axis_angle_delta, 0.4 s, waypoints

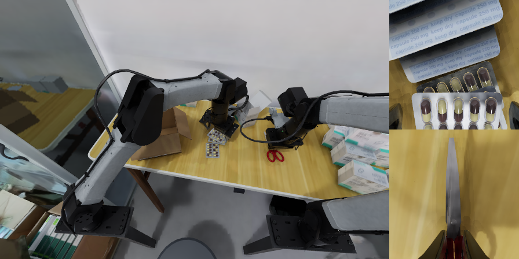R 264 -264 40, 23 6 -97, 12 -99 -3, 15. L 333 -69 26, 8 -5 -100, -55 -83 0, 92. Camera -86 -9 531, 65 6 -76, 6 -100 -3

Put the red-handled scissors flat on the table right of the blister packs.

right position: -6.3 2.2 0.0; rotation: -0.59 0.06 -0.80 2.7; gripper: 0.0
left rotation: -0.42 -0.44 -0.79 0.1
